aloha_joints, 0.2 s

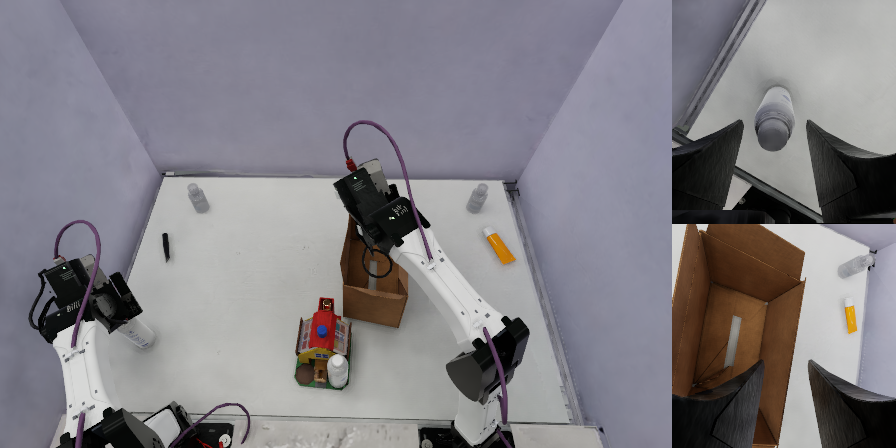R joints 37 107 117 -66 36 9, 396 -134 277, 72 -21 -67, 11 -91 40, 40. L joints 34 66 54 -43 0 -1, 227 464 145, 46 34 -82, 59 -81 0, 61. Camera -86 -35 980, 56 2 -83, 2 -100 -1
[0.596, 1.156, 0.950, -0.754, -0.005, -0.025, 0.71, 0.644, 1.871, 2.046, -1.146, 0.623, 0.151, 0.46]

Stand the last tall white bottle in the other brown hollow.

[0.595, 1.154, 0.949, -0.754, -0.004, -0.023, 0.71, 0.624, 1.865, 1.978, -1.050, 0.712, 0.190, 0.46]
